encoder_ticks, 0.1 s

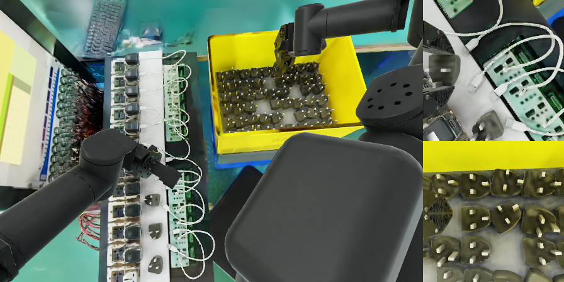R joints -33 -85 64 -101 145 -48 -35, 287 -519 -8, 0 1 -100, -73 68 0, 0. L joints -110 22 -138 -107 -1 0 -46, 392 84 70, 5 1 -100, -17 98 0, 47. Camera 164 40 817, 17 -20 -97, -76 -65 0
1670,1084,2774,896,3703,1502,1654,0,793,2293,477,835,2033,2048,1523,47

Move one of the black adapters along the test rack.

1674,1096,2779,906,3708,1505,1657,0,806,2290,471,842,2026,2052,1531,37
